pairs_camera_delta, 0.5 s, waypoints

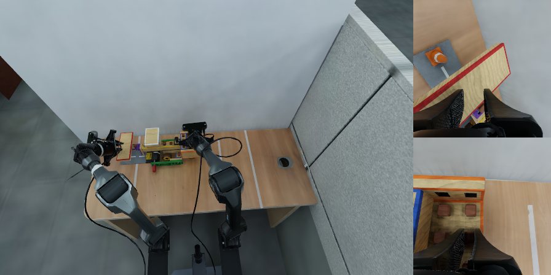R -51 24 1092, -3 6 100, 99 -9 3, 13. L -413 40 1027, 22 -8 97, 23 -96 -14, 25. Camera 1026, 0 -56 -83

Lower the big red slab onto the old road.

R: position x=+0 y=+0 z=+0 rotation rx=+0.1 ry=-0.1 rz=+0.0 grip=-13 | L: position x=-3 y=+26 z=+39 rotation rx=+0.0 ry=-0.1 rz=+0.0 grip=-25
